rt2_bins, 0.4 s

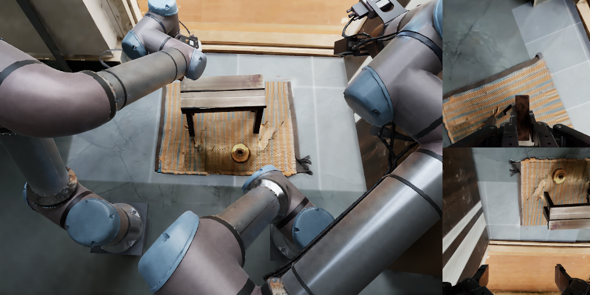R 376 -341 613, 49 -1 -87, 0 100 -2, 87. L 541 143 239, -7 3 -100, 93 -35 -8, 18. Camera -49 -50 1170, 32 2 -95, 4 -100 0

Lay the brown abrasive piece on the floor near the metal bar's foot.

0 128 128 128 128 128 128 1 128 126 128 128 128 127 254
